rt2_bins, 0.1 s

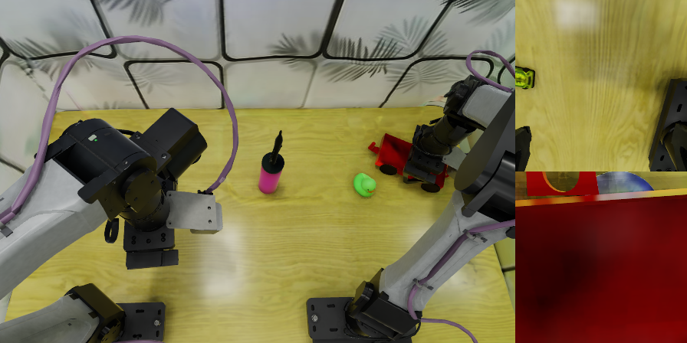R 323 -413 14, -2 0 -100, -90 44 2, 78. L 141 119 171, 0 0 -100, -100 -8 0, 89. Camera 6 -2 700, 40 -6 -91, -3 -100 5

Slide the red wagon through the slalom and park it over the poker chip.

0 125 123 127 128 129 123 44 128 128 128 128 128 128 0
